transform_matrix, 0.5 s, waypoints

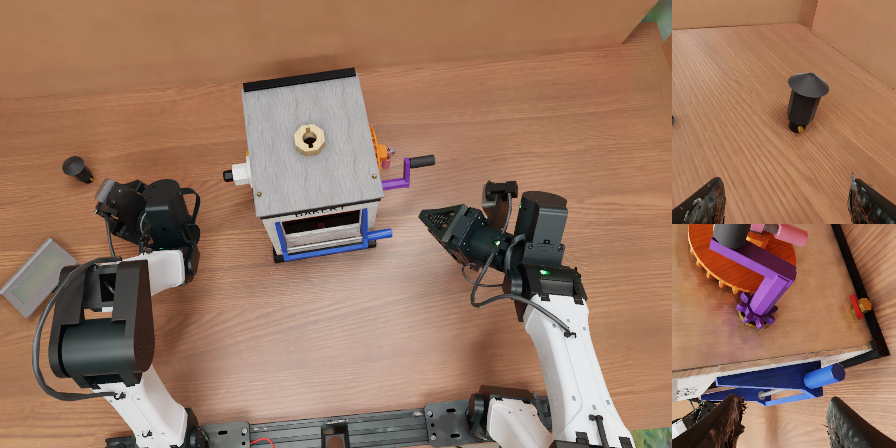R 311 -181 191, 58 66 -49, -21 -46 -87, 37. L 440 376 96, 56 78 -29, 83 -53 16, 59. Camera 54 -9 947, 34 -2 -94, -9 -100 -1
right matrix: 0.790 -0.207 0.577 0.311 -0.600 -0.457 0.657 -0.181 0.127 -0.865 -0.485 0.191; gripper: 0.037
left matrix: 0.030 0.831 0.555 0.440 0.328 -0.533 0.780 0.376 0.944 0.159 -0.289 0.096; gripper: 0.059

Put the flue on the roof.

right matrix: 0.616 -0.492 0.615 0.278 -0.728 -0.057 0.684 -0.171 -0.301 -0.869 -0.393 0.139; gripper: 0.036
left matrix: 0.059 0.913 0.404 0.510 0.168 -0.408 0.897 0.414 0.984 0.015 -0.177 0.055
